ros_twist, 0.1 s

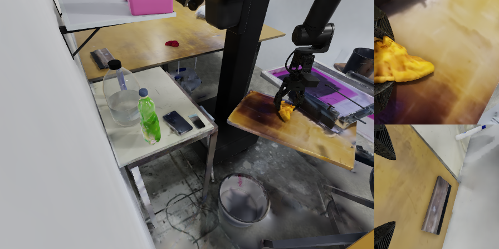R 267 -549 240, 71 40 -58, 48 -88 -2, 95. L -41 579 33, 11 18 -98, 86 -51 0, 64. Camera 719 947 645, -34 -61 -71, -87 49 0

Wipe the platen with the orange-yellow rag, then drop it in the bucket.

right_twist: {linear: {x: 0.000, y: 0.000, z: 0.000}, angular: {x: 0.00, y: 0.00, z: 0.00}}
right_gripper: {position: 0.095}
left_twist: {linear: {x: -0.016, y: -0.248, z: 0.001}, angular: {x: -0.15, y: 0.11, z: -0.02}}
left_gripper: {position: 0.062}
